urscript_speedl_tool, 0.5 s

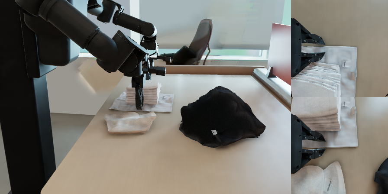R -29 450 1314, 3 98 17, -16 18 -97, 30. L 15 448 1614, -2 99 -17, -15 -17 -97, 32. Camera 478, 0 29 96, 100 0 0

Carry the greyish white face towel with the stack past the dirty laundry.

speedl(in_tool([-0.002, 0.002, 0.020, 0.00, 0.00, 0.01]), a=5) # right
rq_move(221) # right
speedl(in_tool([-0.001, -0.004, 0.019, 0.02, 0.01, 0.02]), a=5) # left
rq_move(221) # left
